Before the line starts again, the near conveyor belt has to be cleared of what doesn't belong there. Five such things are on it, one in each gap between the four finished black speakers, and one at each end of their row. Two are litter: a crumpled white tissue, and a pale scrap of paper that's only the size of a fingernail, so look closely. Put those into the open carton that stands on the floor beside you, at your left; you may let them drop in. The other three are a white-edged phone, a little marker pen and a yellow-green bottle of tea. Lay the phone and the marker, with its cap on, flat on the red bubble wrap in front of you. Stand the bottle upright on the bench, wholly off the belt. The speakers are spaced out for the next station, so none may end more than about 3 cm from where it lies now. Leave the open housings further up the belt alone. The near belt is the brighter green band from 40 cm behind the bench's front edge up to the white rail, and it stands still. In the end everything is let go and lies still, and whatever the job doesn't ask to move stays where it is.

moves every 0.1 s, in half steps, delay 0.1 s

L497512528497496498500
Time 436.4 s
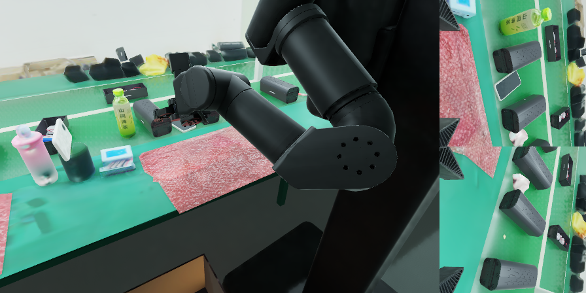C533 R601584511436557552564502577108e671541398 L466583424474555579595500531108e544551322

L493524554495492497500
L498506548e446524504
L498508548499498497490e438524509
L494526552492492498490
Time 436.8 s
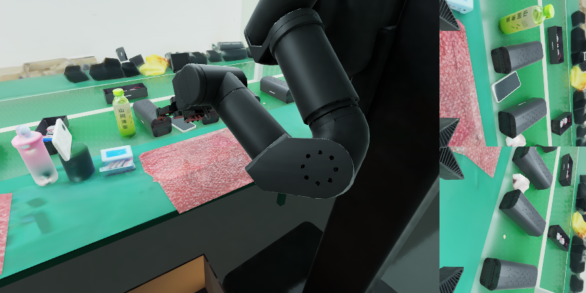C533 R601584511436557552564502577108e671541398 L464588432471559575593500536107e535558326

L495522570495492497491
L496518575498494496490
L493520576496492495493e436558581
L493520576496492495495e443550585
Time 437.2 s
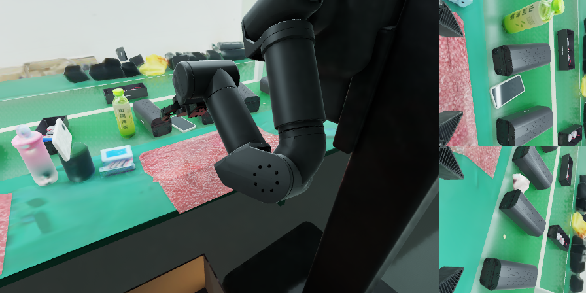C533 R601584511436557552564502577108e671541398 L463593444468563571591499542095e525568336

L490520574495494497492
L494522574496492495493
L494520574498492496495
L494522574496492495492e479522588
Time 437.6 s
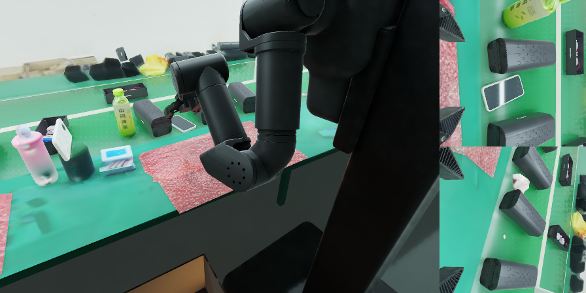C533 R601584511436557552564502577108e671541398 L460599459464567565587499549086e517578357

L495524572493492496493e477516587
L491522572495492497495
L495524572496492495492
L495526572494492494493
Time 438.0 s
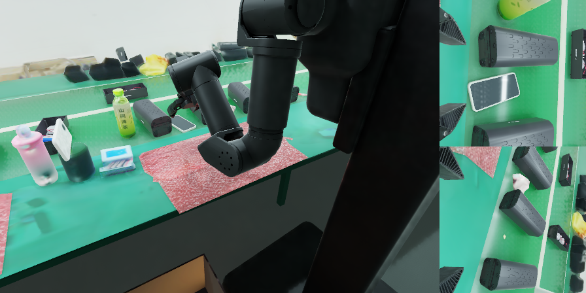C533 R601584511436557552564502577108e671541398 L458605473462571559583499555079e514581375

L495524572494492494495
L492524570493490496492
L492526570493490496493e478490562
L492526570496492495495e471486555
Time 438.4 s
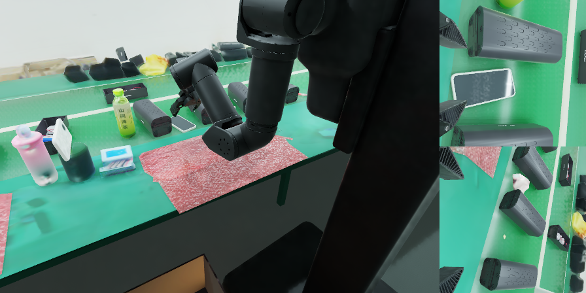C533 R601584511436557552564502577108e671541398 L457610487460575552579499561069e514580390

L480532558493492496500
L484528553493492496500
L486520545495494497500
L490516536497496498500e469486521
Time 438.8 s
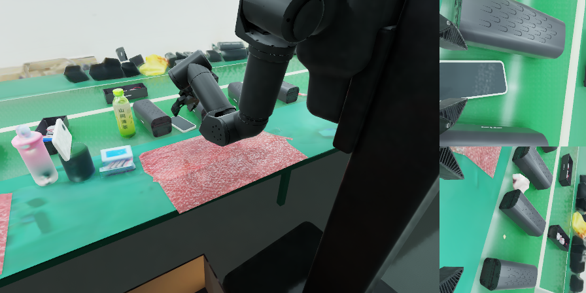C533 R601584511436557552564502577108e671541398 L453616497460579547575500566068e509577400

L493512526e465488507
L486514515497496501500
L491510515
L493508515498498499500
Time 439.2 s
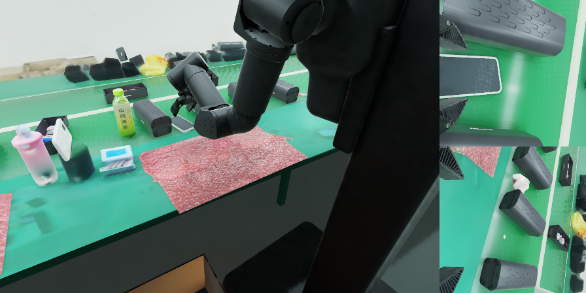C533 R601584511436557552564502577108e671541398 L452619502459579545574500568068e505575402

L494506513e468490502
L495506511498498499500e464490497
L490508505
L496506510
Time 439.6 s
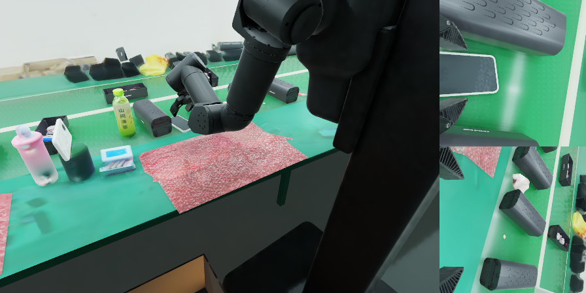C533 R601584511436557552564502577108e671541398 L451620504459580543573500569068e501573403

L495504509498498499500
L494504506e472490497
L497500505e472492492
L492502498
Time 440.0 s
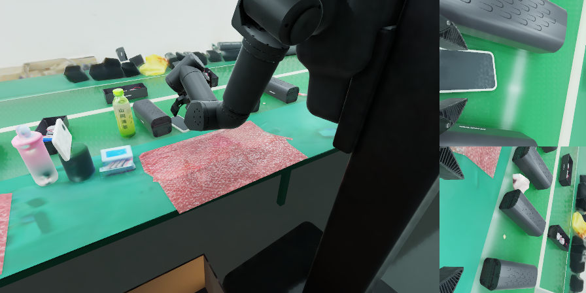C533 R601584511436557552564502577108e671541398 L450621505459581542572500569068e498572404

hold
hold
hold
L500512496500502500490
L502522489500502500490
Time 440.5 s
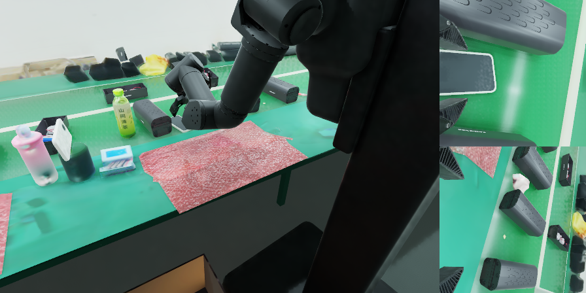C533 R601584511436557552564502577108e671541398 L450621506459580543573500569065e497572403

L502534489500502500492
L503536495e482498480
L501536494e480496483
L499534494
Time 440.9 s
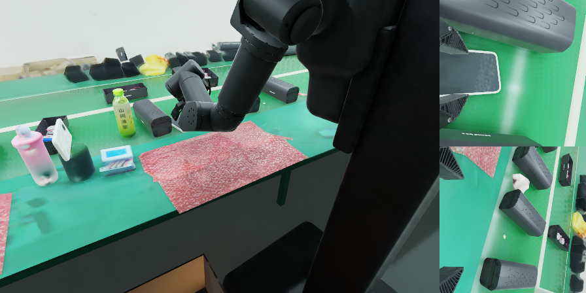C533 R601584511436557552564502577108e671541398 L450627504460580544573500568058e495572400

L503520499
L501508498498500499534
L501504498500500500534e490496496
L500502500500500500525e490496496
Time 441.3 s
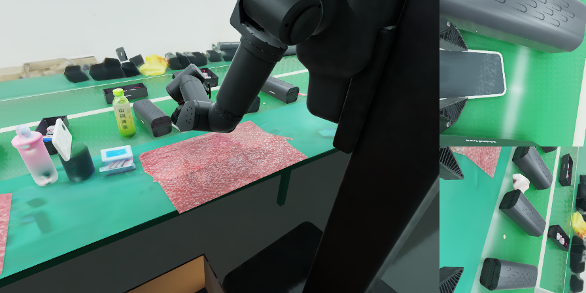C533 R601584511436557552564502577108e671541398 L451630504461581544573499568083e494572399

L495502497499500502509
hold
hold
hold
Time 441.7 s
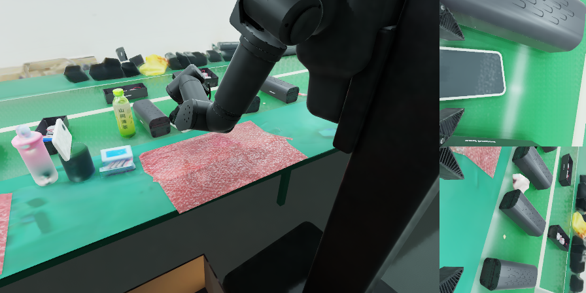C533 R601584511436557552564502577108e671541398 L450630504460580544573499568091e493572399

hold
L501506498
L501514498
L501518498
L502518497
L502514497e486494496
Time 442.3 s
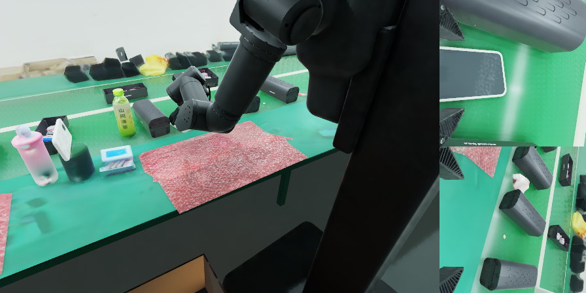C533 R601584511436557552564502577108e671541398 L450632504460580544573500568091e492572398

L504514498e484494495
L502512501
L502508504
L503504502
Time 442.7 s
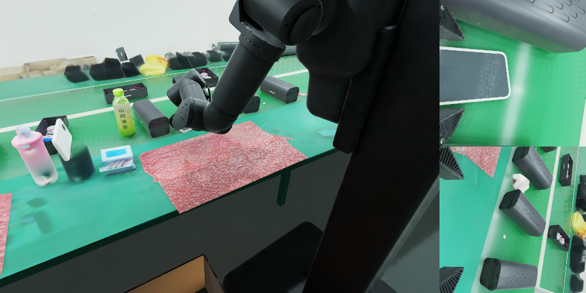C533 R601584511436557552564502577108e671541398 L450634504459581543573500568091e491571397

L503502502
L503500502
L503500502e487494499
L503500502500500500472e487494499
L502500504500500500472
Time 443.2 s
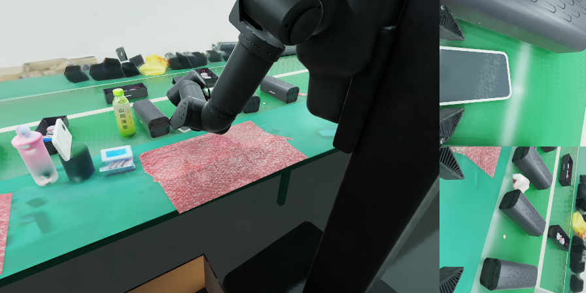C533 R601584511436557552564502577108e671541398 L450635504460581543573500568085e490571397

L501498503500500500478
L501500498500500500487
L500500500500500500487
L500502500500500500487
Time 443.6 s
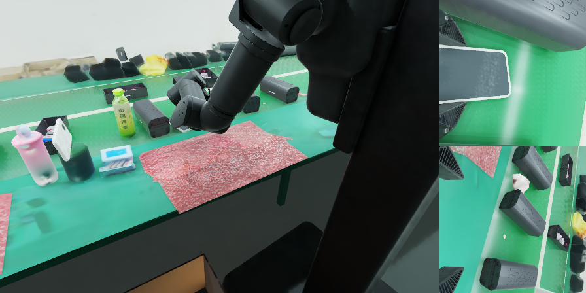C533 R601584511436557552564502577108e671541398 L450634504460580544573500568076e490570397

hold
hold
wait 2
L510472487
L518442474498498499490
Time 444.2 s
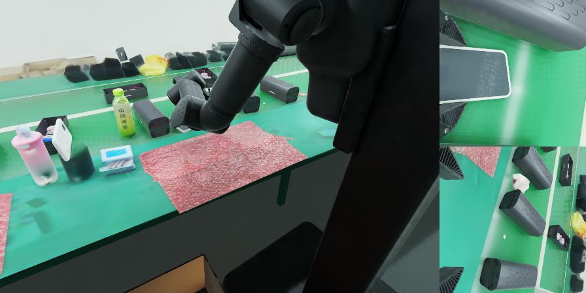C533 R601584511436557552564502577108e671541398 L451633502460581542573501568076e490571395

L528444466
L538466458
L547486447
L529490464
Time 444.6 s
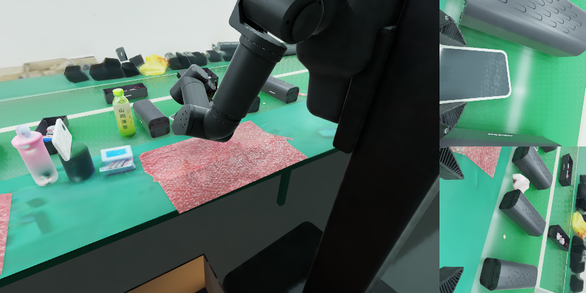C533 R601584511436557552564502577108e671541398 L459626494460581542573500569076e493574388

L526490465
L535488451
L546492444
L530494462
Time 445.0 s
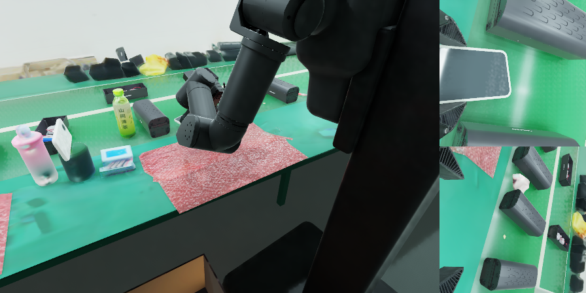C533 R601584511436557552564502577108e671541398 L466624484460581542573501569076e496576379

L525494459
L526490446
L533494436
L522496457
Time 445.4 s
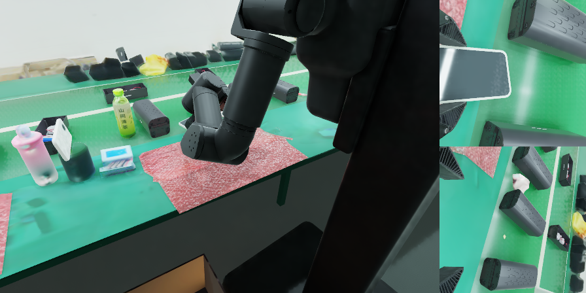C533 R601584511436557552564502577108e671541398 L472623474460581542573500569076e500576368

L517494454
L518492441
L522494429
L518496452e522492453
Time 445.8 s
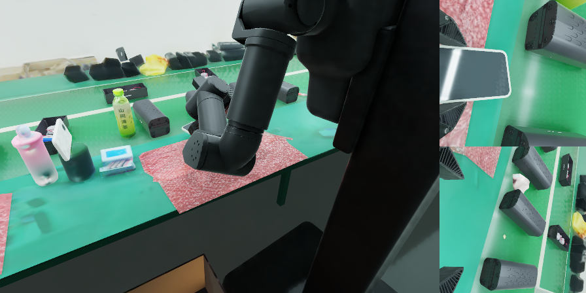C533 R601584511436557552564502577108e671541398 L476623463460581542573500569076e503575357

L514504455e525490452
L514508450
L515512446
L512508458
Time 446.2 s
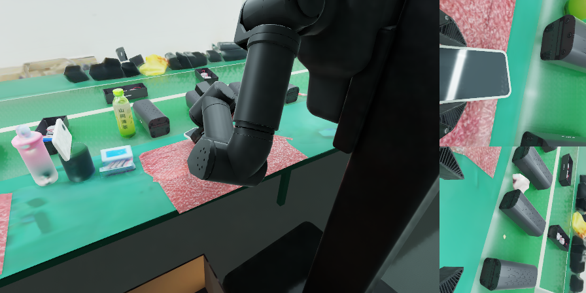C533 R601584511436557552564502577108e671541398 L479625453460581542573500569076e506572346

L508504472
L503508488
L500514496
L502518497
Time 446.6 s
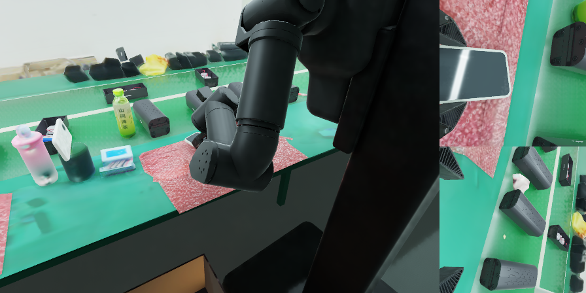C533 R601584511436557552564502577108e671541398 L480627450459581543573500569076e508569341

L502516497
L501510498
L501508498
L501508498
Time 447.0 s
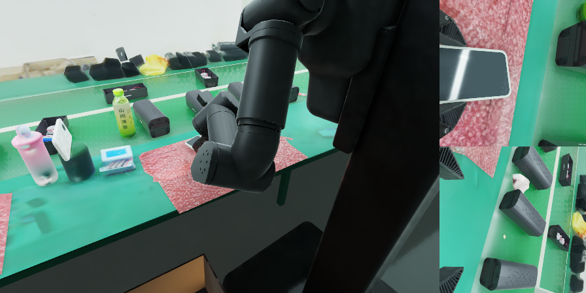C533 R601584511436557552564502577108e671541398 L480630449460581542573500569076e508569341

L501510498
L498508499
L500504500
L500500500500500500523
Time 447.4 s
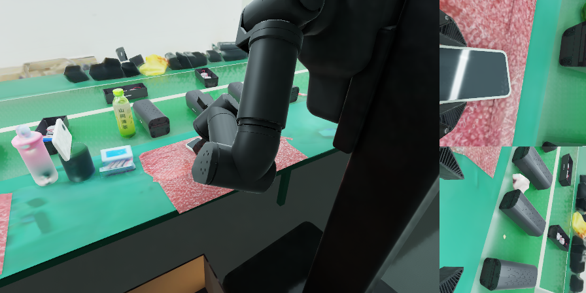C533 R601584511436557552564502577108e671541398 L480632449460581542573500569076e508569340

L500498500500500500523
L499498502500500500518
L499496502500500500508
L498496503
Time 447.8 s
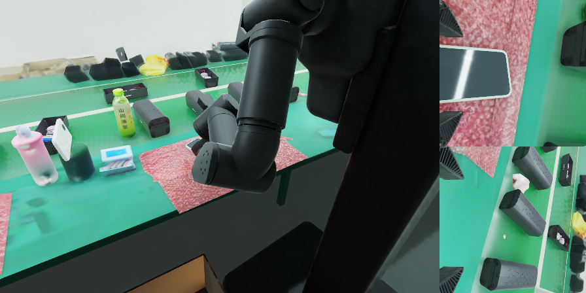C533 R601584511436557552564502577108e671541398 L481632448460581542573500569098e508569340

L499498502
hold
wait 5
L504468505499512502500
L505438510496524502500
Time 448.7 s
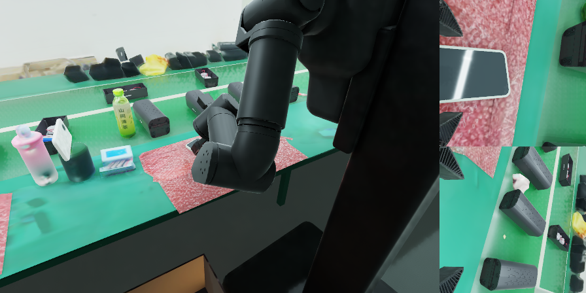C533 R601584511436557552564502577108e671541398 L482630448462582543575500566098e506569342

L512432538495532504500
L523442561495536504500
L531460571497532505500
L528478569497526505500
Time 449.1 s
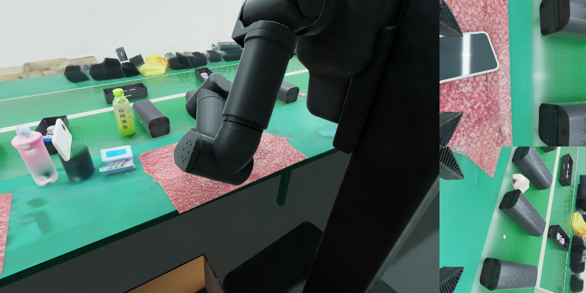C533 R601584511436557552564502577108e671541398 L487619458470583547588505547098e498570351

L536488567496526502500
L532488567496526502500
L535488566496526502500
L533488565496524502500
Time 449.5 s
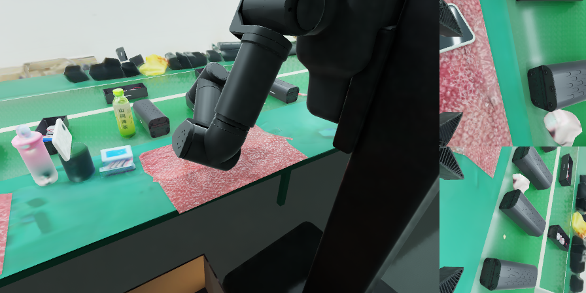C533 R601584511436557552564502577108e671541398 L495617470479585549595507529098e492573367

L534488563496526502500
L533488565496526502500e453478579
L532488562496524502500e448470576
L528488562497526505500
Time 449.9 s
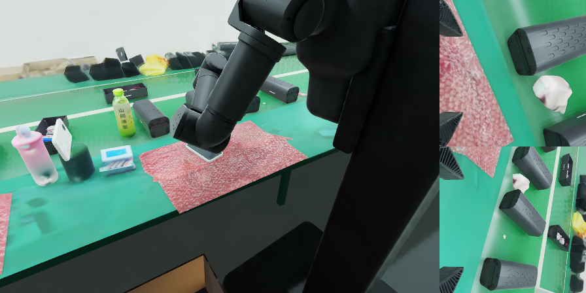C533 R601584511436557552564502577108e671541398 L502615483487586549599508511098e488571383

L534488563495528504500
L533488560495524504500
L529488563496524502500e470456580
L527490566496528502500e463442583
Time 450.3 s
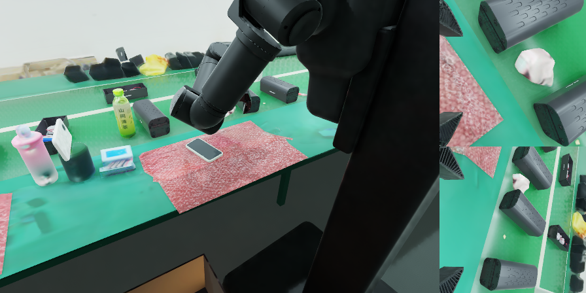C533 R601584511436557552564502577108e671541398 L511614495497588548599508492098e484565399

L513490559496524507500
L512494561494526506500
L509498569495530504500
L499494558497522505500e473426563
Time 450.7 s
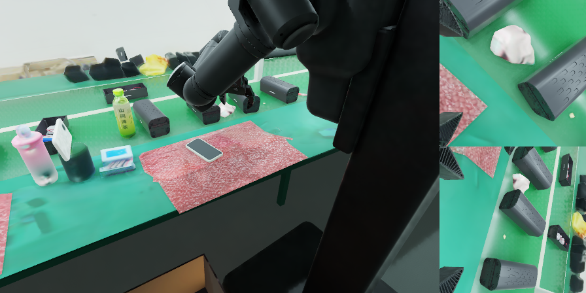C533 R601584511436557552564502577108e671541398 L515613508505589545595510471098e480554414

L490498558497522505500e471414559
L477508564494526506500
L472504560496522507500
L473506556496522507500
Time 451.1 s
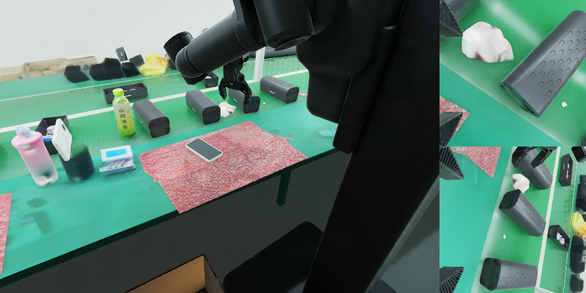C533 R601584511436557552564502577108e671541398 L514614520511590541589509455098e477540426

L466512552496520507500
L463510548499516506500
L471510536497514505500
L479508522498508503500
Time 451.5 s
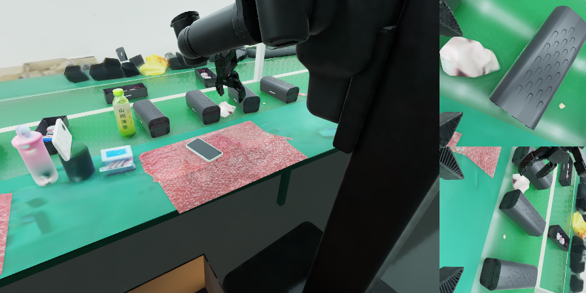C533 R601584511436557552564502577108e671541398 L509616529515592537582509443098e479531433

L483504520500506504500
L482506517499506502500
L486504519499506502500
L484504514
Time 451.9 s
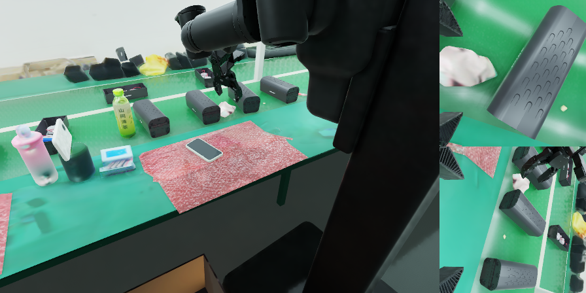C533 R601584511436557552564502577108e671541398 L507617533516592536579510439098e482529436

L490502513499504502500
L489502510
L488502512499502502500
L491502511499504502500
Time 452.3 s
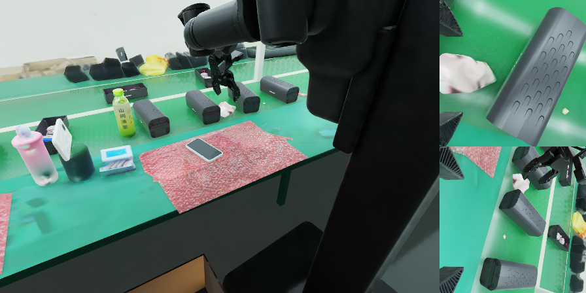C533 R601584511436557552564502577108e671541398 L505618535517592534577509437098e484528438

L491500511
L491500506
L493500503
hold
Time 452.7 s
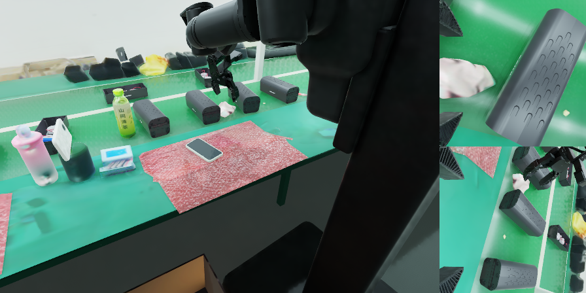C533 R601584511436557552564502577108e671541398 L505618536517593534576510436098e485527439

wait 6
L503502499500516500500
L503504499500530500500
L497506498499532502500
L495508497499532502500
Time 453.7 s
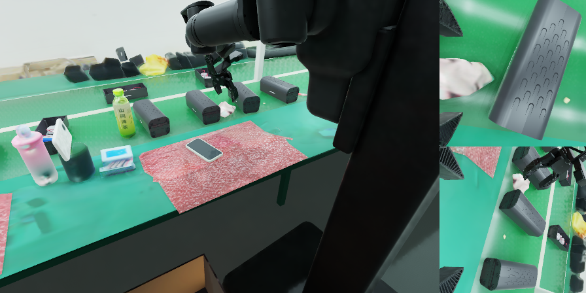C533 R601584511436557552564502577108e671541398 L505618536523593530564509424098e485527440

L498510499501532503500
L497514498501532503500
L498528499499518502500
L497542498
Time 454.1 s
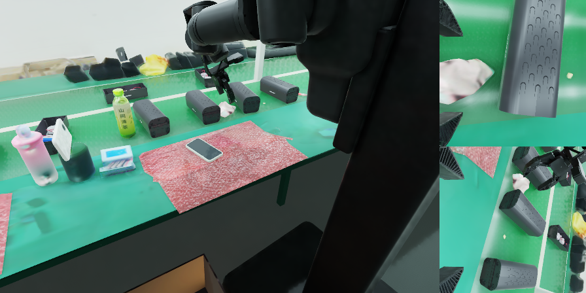C533 R601584511436557552564502577108e671541398 L505621536527593526547511412098e488528441

L501538494498502499500e520534498
L500530496e517530499
L506526499
L507524497
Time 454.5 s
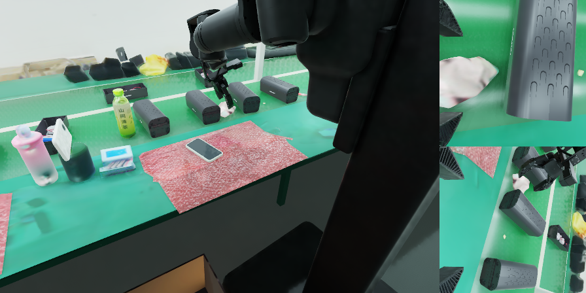C533 R601584511436557552564502577108e671541398 L505627536527593525546511412098e492533441

L502520497
L501516498
L501512498
L502512497
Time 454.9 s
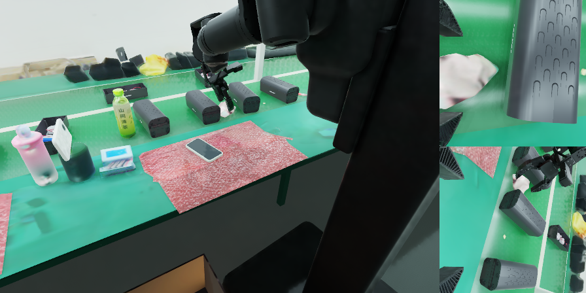C533 R601584511436557552564502577108e671541398 L505630536528593525546510412098e494535442

L502514497
L502516497
L504512498
L506508499499498497460
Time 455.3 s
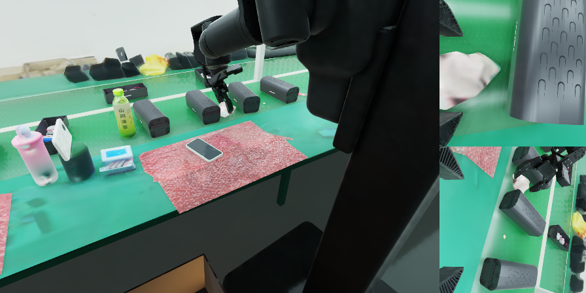C533 R601584511436557552564502577108e671541398 L505632536527593525546511412098e495536442

L506504499499498497460
L504502498498500499460
L502502501498500499460
L500504500498500499460
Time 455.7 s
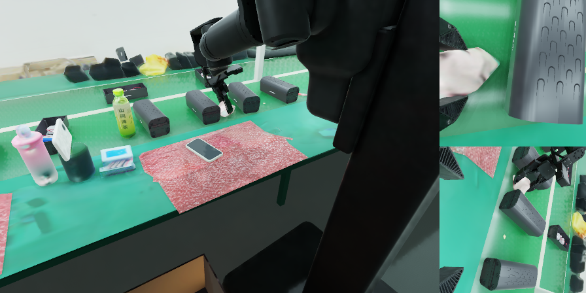C533 R601584511436557552564502577108e671541398 L505631536528593526546511412056e495537441

L499506497498500499460
L498508496497498501460
L498508496497498501460
L498508496497500501460
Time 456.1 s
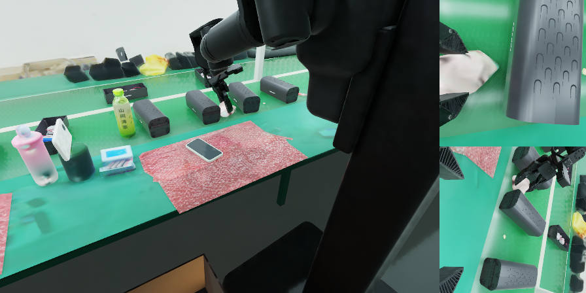C533 R601584511436557552564502577108e671541398 L506631536528593526546511412053e496538441

L498508496
L498508496
L498508496
L498508496
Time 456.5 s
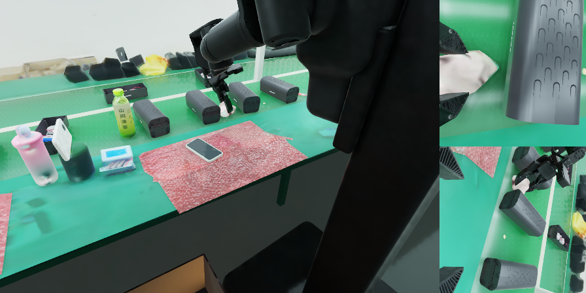C533 R601584511436557552564502577108e671541398 L506631536528593526546511412052e494537440

L498508496
L498508496
L498508496
L498508496
L499474490
L500440488
L508416472497496501460
L519406458500492500460
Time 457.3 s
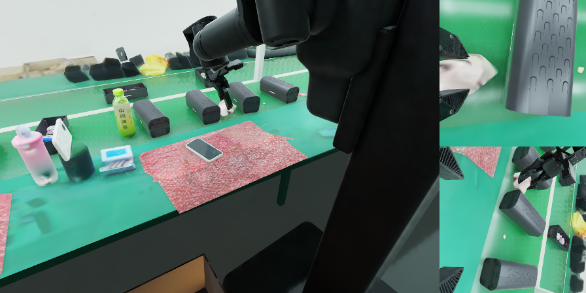C533 R601584511436557552564502577108e671541398 L505622532526593524548509413043e487535437

L531436446500492500460
L531470439499490502460
L532488433497490501490e470524458
L523492455e483524471
